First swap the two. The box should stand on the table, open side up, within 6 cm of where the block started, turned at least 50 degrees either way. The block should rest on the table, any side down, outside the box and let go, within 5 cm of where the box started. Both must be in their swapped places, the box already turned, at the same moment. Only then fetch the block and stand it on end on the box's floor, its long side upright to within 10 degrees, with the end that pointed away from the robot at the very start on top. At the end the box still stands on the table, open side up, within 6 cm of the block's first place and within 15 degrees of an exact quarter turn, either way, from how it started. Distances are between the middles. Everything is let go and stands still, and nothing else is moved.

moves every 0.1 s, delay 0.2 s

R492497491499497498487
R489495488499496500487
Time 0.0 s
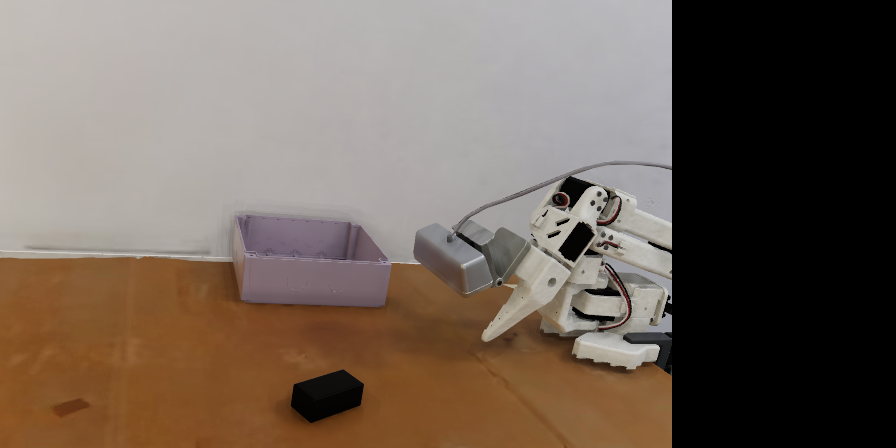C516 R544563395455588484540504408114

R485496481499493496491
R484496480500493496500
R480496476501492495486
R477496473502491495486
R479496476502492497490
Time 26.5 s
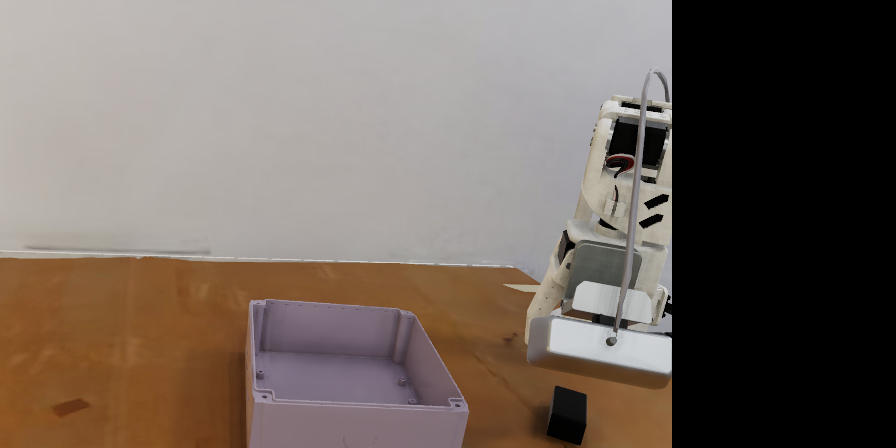C516 R553551363503600506597498475040

R509507498502505500500
R509507498503505500500
R507506498503503500500
R505504500
R503503500
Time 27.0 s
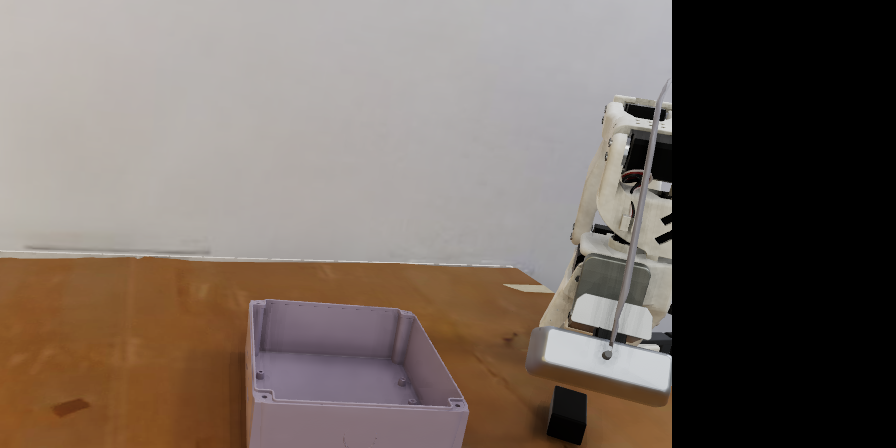C516 R556553362503600506593499464040

R503503500
R503502500
R503502500
R502502500
hold
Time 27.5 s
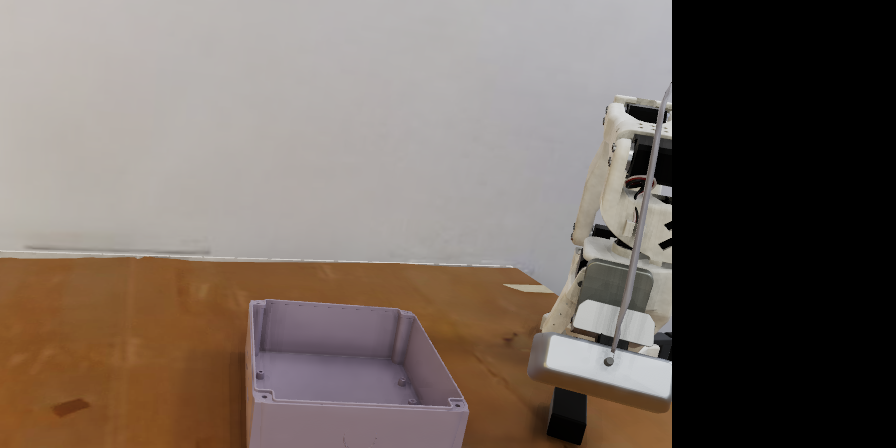C516 R556553362503600507593500464040

hold
hold
R500508499503500499500
R500517499507501498500
R500523501508501497500
R501526502506500498500
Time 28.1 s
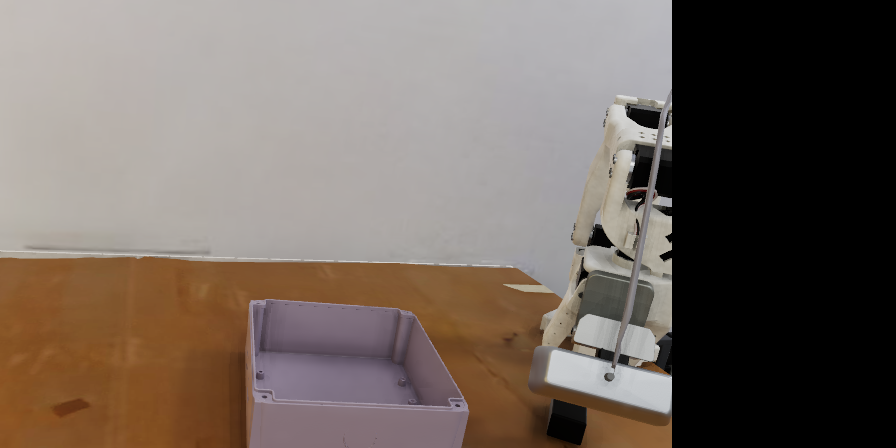C516 R557556362505599512593500464040

R501521502503500499500
R501516503
R496508503501500499494
R492503504501500499494
R493501503500501499462
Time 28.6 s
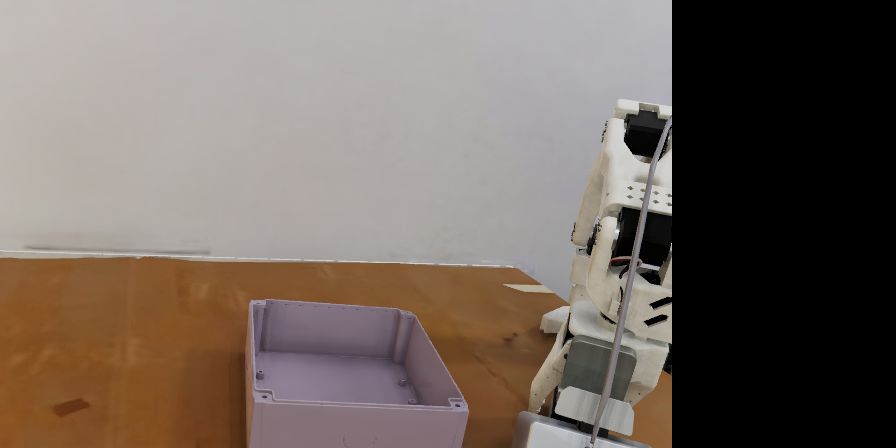C516 R557566362507598517593500463039

R496500502500502500465
R498500501500501500476
R498500501500501500476
R497500501500501500476
R497483500499501500490
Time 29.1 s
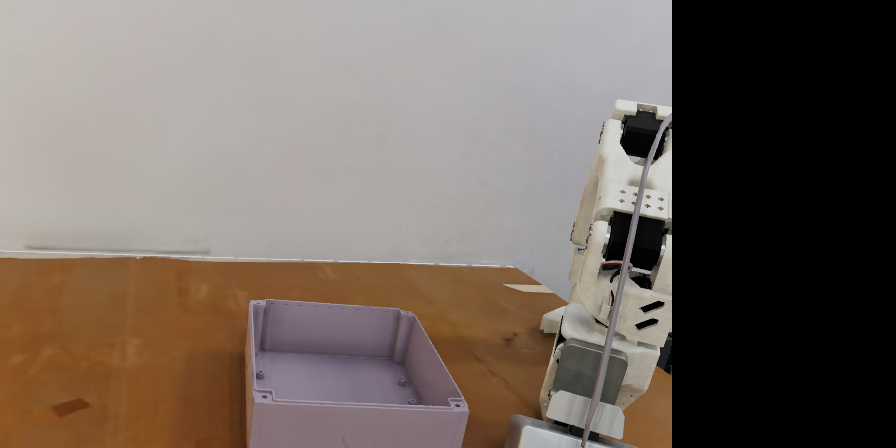C516 R556566363508598518593500463025

R497466499498500501490
R497474496496500501490
R497489495496500502490
R499497500
R499497500
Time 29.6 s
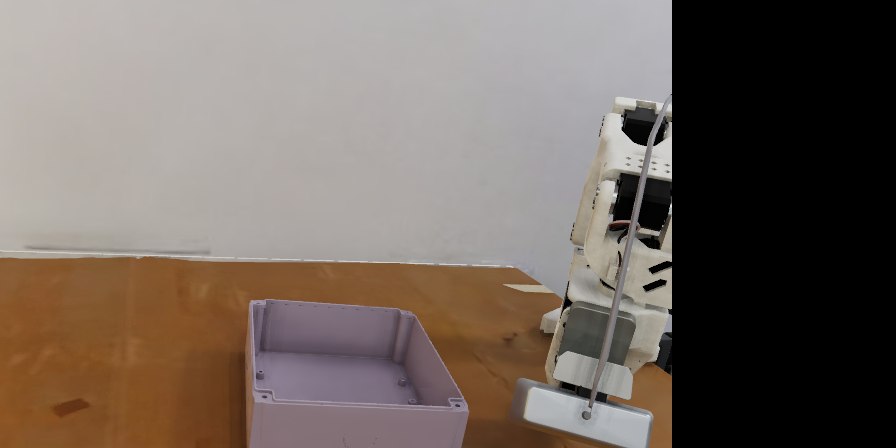C516 R556559363508598518593499463025

R499497500
R499498500
R499498500
hold
hold
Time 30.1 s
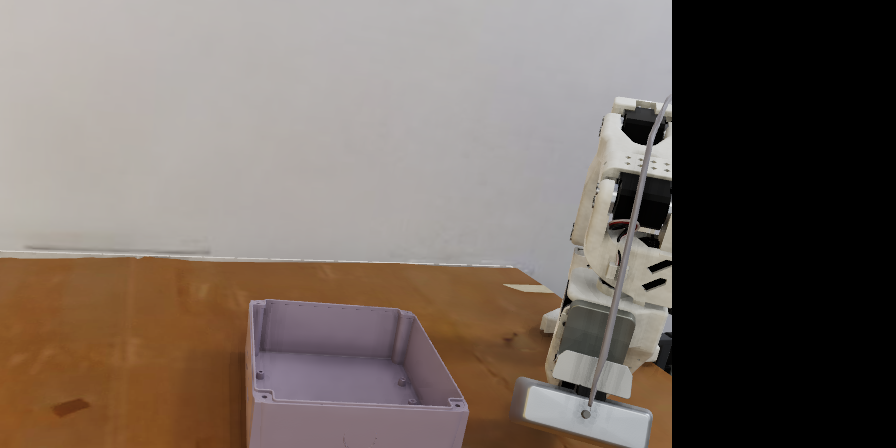C516 R556559363508598518593499463025

hold
hold
R494498506496504502490
R489497513492509504490
R485496518489513505490
R484495519488513507490
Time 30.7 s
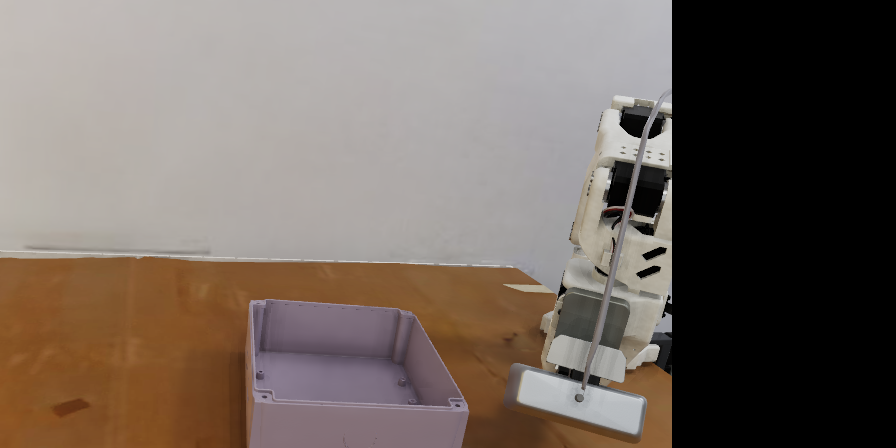C516 R554558364507599513591499459025

R483495520488514508490
R482495520488514509490
R482496520489514510490
R482497520490514510490
R482498520491514511490
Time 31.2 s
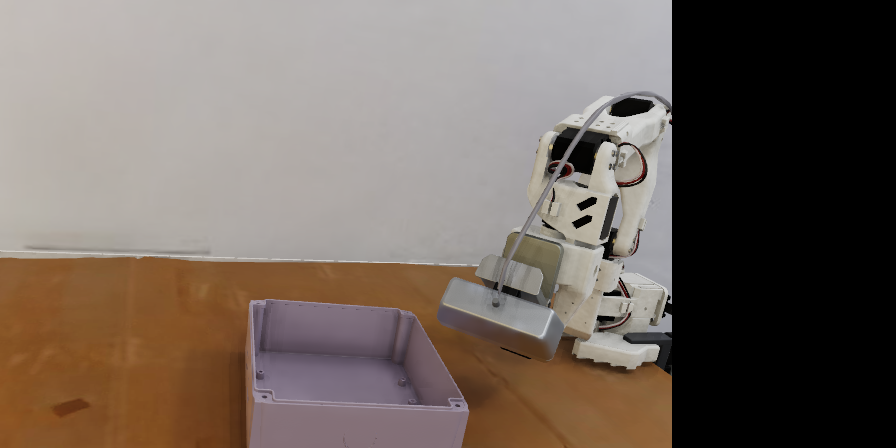C516 R546555374495600492580499440025

R482497520492515512490
R482498521493515512490
R482499521494514513490
R483500521495514513490
R483500521495515513490
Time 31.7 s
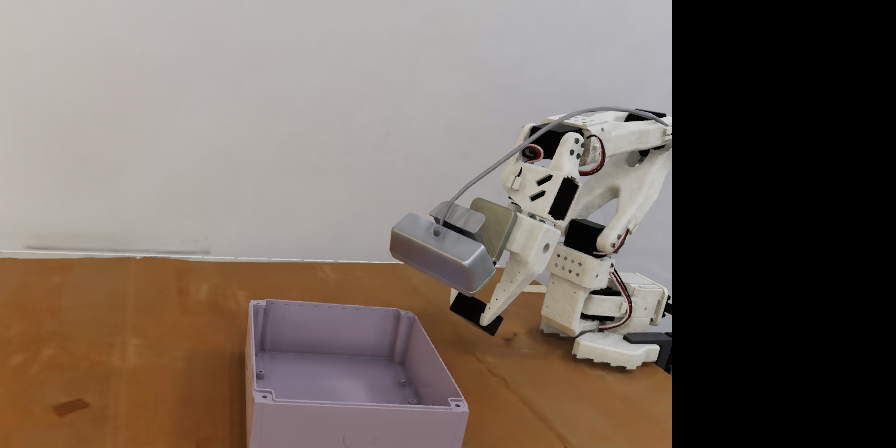C516 R537554383472594482563503423025

R484500521496515513490
R484500521497514513490
R484500522498514514490
R483500522498514514490
R485502522498515512490
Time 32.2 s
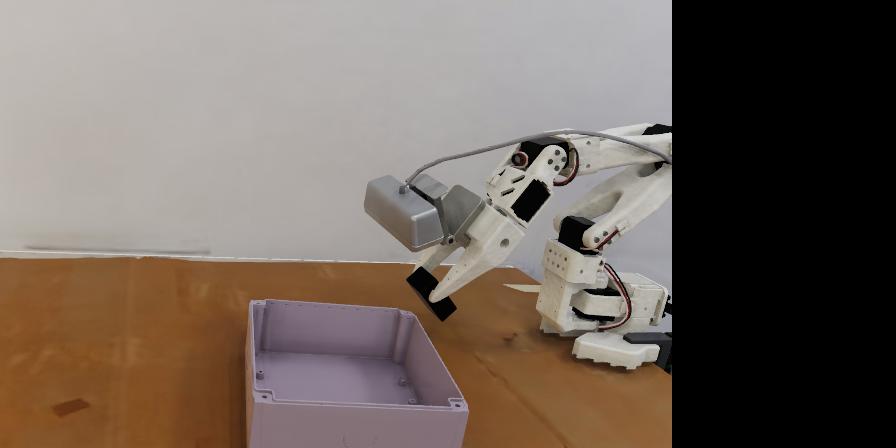C516 R528553393446583484541509409025

R486504522497515511490
R487505522497515510490
R486505522498514510490
R485504522498513511490
R484503523497513512490
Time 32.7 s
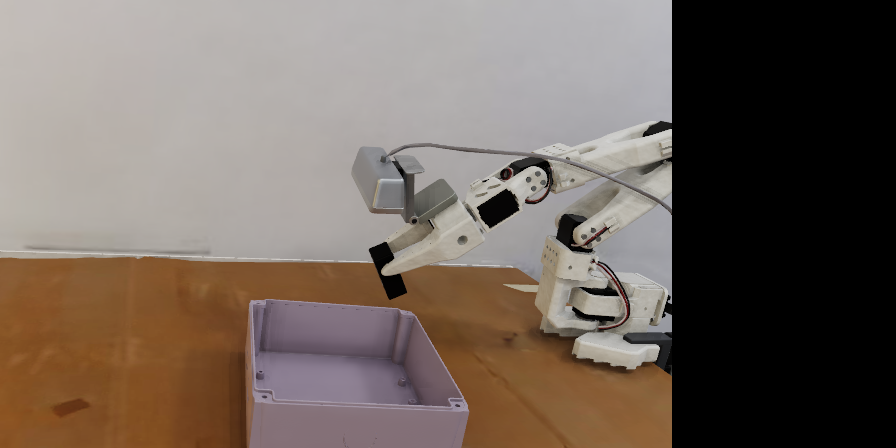C516 R518551404423564497515514402025

R486505523497513512490
R486505523496512512490
R486506522496512511490
R485505522496511512490
R486506521496510512490
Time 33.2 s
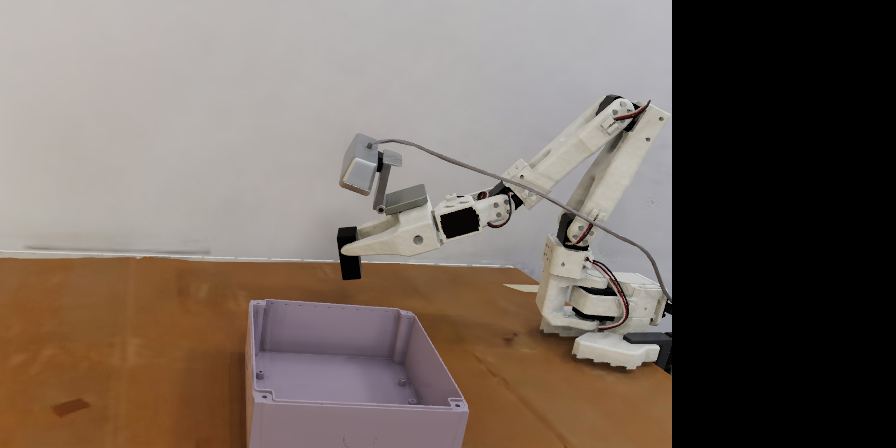C516 R509551415410542513490510401025

R488507518497508510490
R491507514497506508490
R495510509498504505490
R497513505499502502490
R498514503498501500490
